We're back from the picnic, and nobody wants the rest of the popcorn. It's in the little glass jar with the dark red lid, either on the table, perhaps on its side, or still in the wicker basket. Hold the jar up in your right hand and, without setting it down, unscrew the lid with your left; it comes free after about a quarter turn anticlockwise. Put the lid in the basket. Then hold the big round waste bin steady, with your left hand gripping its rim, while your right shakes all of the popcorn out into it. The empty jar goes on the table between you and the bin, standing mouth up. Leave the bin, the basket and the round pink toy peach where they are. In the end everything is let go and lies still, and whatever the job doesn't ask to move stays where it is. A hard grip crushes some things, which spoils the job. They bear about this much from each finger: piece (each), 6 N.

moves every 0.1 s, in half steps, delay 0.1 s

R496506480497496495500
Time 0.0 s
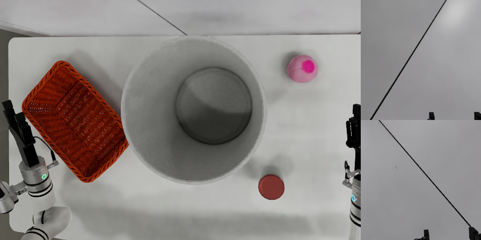C605 R542652248495469595579557523062e519638149 L372643245512452587583457465062e370635153

R494512458493492487500
R491520441491490482500
R487524433490488480500
R488524438491488482500
R488524438491490481500
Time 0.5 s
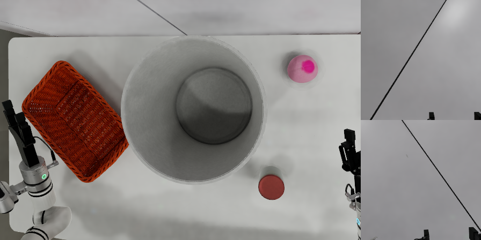C605 R539655237483476596584548527062e519639143 L372643245512452587583457465062e370635153

R486526437490488478500
R487526441489488482500
R485528441490488480500
R480532437490488478500
R482530444491488482500
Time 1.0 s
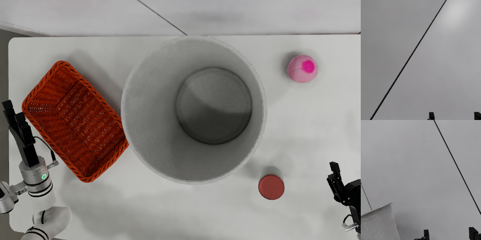C605 R534663220469490594588533533062e522638133 L372643245512452587583457465062e370635153

R479532447491488482500
R476536444490486480500
R477534447489488482500
R478534451490488480500
R470540449490488478500
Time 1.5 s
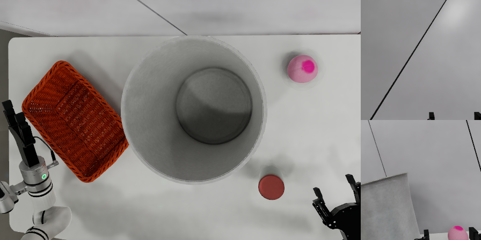C605 R528671207458504590589521541062e522638126 L372643245512452587583457465062e370635153

R471538451491488482500
R471540453490488484500
R466544454490488480500
R468542456491488482500
R468540461490490484500e484496472
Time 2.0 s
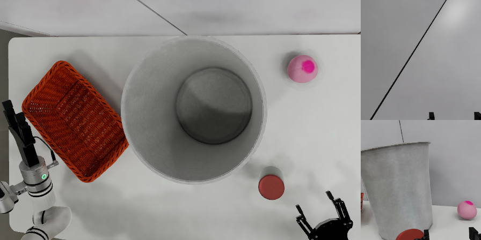C605 R521680196451518585587510548062e520637121 L372643245512452587583457465062e370635153

R471536466492490485500e483496474
R478532470494494486500
R482526478495494490500
R485520483496496492500
R489516488495496494500
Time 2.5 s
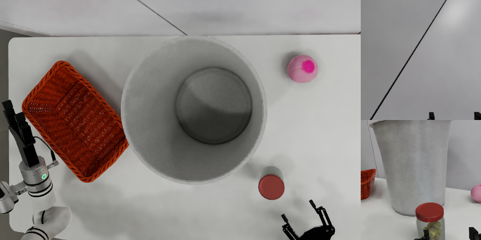C605 R515688189447528580584503554062e516637116 L372643245512452587583457465062e370635153

R489514488495496494500
R490514491497498495500
R490514491497498495500
R490512493e498494485
R492510493499498496500e501494484
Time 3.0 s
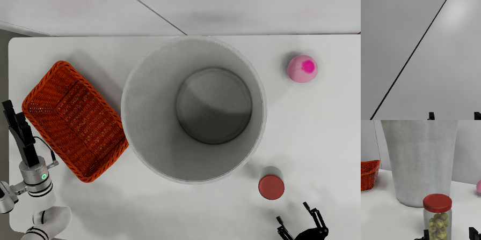C605 R511692187446533577582501557062e514637115 L372643245512452587583457465062e370635153

R499510491497498495500
R500506494
hold
hold
hold
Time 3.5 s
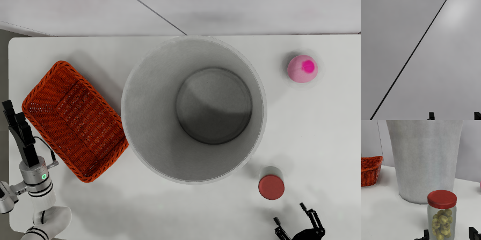C605 R511693185446535577582500558062e513637114 L372643245512452587583457465062e367634149

hold
R487506521 L501500503492502504500
R475512540 L503500505487504508500
R465516552 L494506500476506518500
R464518554 L497504503470508522500
R465516550 L499504502468508523500
R467516544e493504508 L497508501468508523500
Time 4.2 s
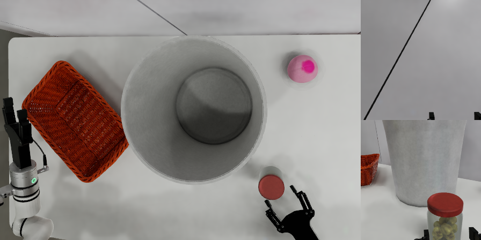C605 R505697195446535576582500558062e510638117 L374641247522468592586461466062e353629134

R476512530e500500500 L504508501466508521500
R490506518 L504506501466508523500
R498504508500502500482 L504504499468510523500
R496500505502500501482 L505504497469510524500
R497498503502500501489 L509504497468508521500
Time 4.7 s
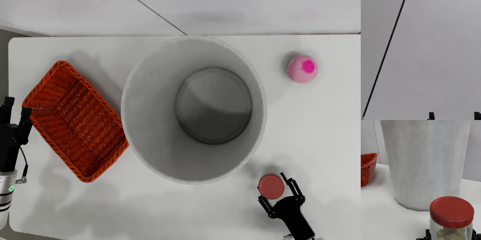C605 R501699201446535577582500558057e509639118 L377642247533504594590469469062e337613124

R499500502499500502489e513494485 L512502495468508521500
R500500500500500500489e514494481 L513502492468510523500
R507500498 L515502492468510523500
R500474500 L519500491470510522500
R496450501 L521500488470510522500
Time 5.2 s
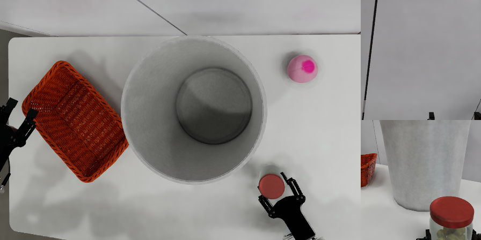C605 R502697201446535577582500557057e509638115 L381642246537536586593478470062e328599128

R482436498502498501490 L519500487473510521500
R464436493501494503490e489480448 L518496489476510518500
R460440494501494503490e498478447 L515496492481508515500
R454458492499494502490 L519494491480508517500
R435472492501492503490 L523496486478508518500
